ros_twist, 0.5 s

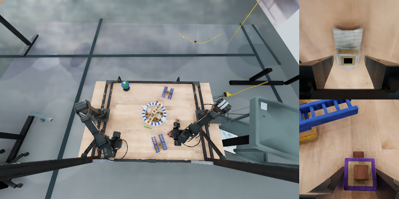R -156 -159 16, 2 63 -77, 100 -3 0, 31. L -246 278 23, -3 -35 -94, 99 -13 1, 55. Camera -290 22 1046, 41 1 -91, 2 -100 0

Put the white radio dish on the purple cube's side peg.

right_twist: {linear: {x: 0.001, y: 0.001, z: -0.001}, angular: {x: 0.00, y: 0.00, z: 0.00}}
right_gripper: {position: 0.000}
left_twist: {linear: {x: 0.001, y: 0.001, z: 0.000}, angular: {x: 0.00, y: 0.00, z: 0.00}}
left_gripper: {position: 0.013}
